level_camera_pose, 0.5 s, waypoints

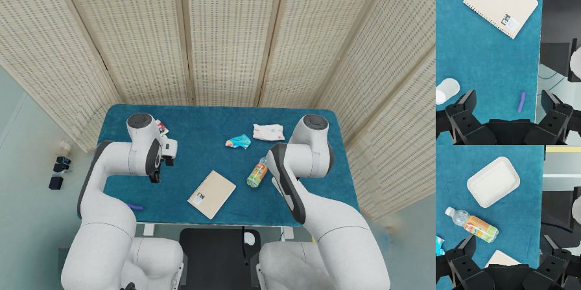R 285 912 405, 1 100 -2, -5 -2 -100, 85. L -223 918 410, -1 100 -3, -3 -3 -100, 85. Camera 1228, 1 87 50, 100 -1 0
R571728351501600498495498400085 L444729352499600497497497400085

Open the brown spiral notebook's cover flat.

R560738351500600498484498401032 L454738358505600497486497401050
